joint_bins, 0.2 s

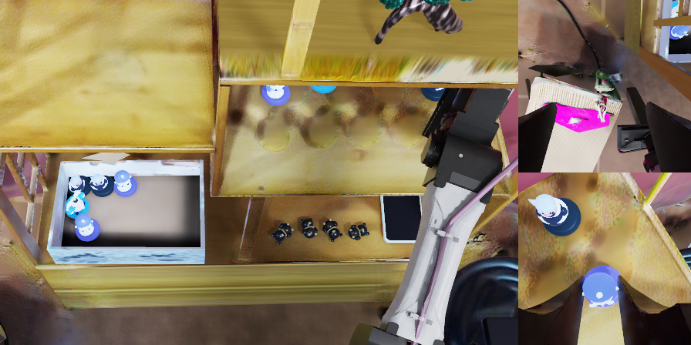R joints -22 89 105 -52 6 4, 375 -399 342, 70 -40 -59, -49 -87 1, 32. L joints 35 99 124 -93 17 33, 280 391 308, 45 -4 -89, -3 -100 3, 87. Camera -110 -6 1166, 43 -10 -90, -3 -100 9

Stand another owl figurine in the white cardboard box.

132 98 98 141 125 124 42 128 128 128 128 128 128 255
